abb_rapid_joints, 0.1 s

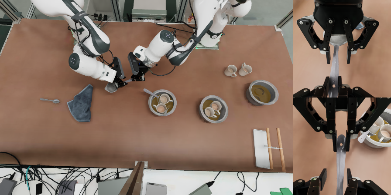R joints -7 20 41 -116 24 136 -95, 486 -123 199, -16 49 -86, 95 32 1, 43. L joints -25 27 -25 -107 -3 159 26, 475 -66 218, 18 -50 -85, -94 -33 0, 20. Camera 881 24 1037, -32 -1 -95, -3 100 0
T_ROB_R: MoveAbsJ [-7.1,20.1,40.8,-115.7,24.2,135.9,-94.7], vmax, fine, tool0;
T_ROB_R: g_MoveTo 43.3;
T_ROB_L: MoveAbsJ [-25.4,26.7,-24.7,-106.9,-2.8,159.2,26.3], vmax, fine, tool0;
T_ROB_L: g_MoveTo 20.4;

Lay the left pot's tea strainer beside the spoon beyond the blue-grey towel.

T_ROB_R: MoveAbsJ [-6.2,22.5,40.5,-113.9,23.2,135.9,-94.4], vmax, fine, tool0;
T_ROB_R: g_MoveTo 3.8;
T_ROB_L: g_MoveTo 0.0;
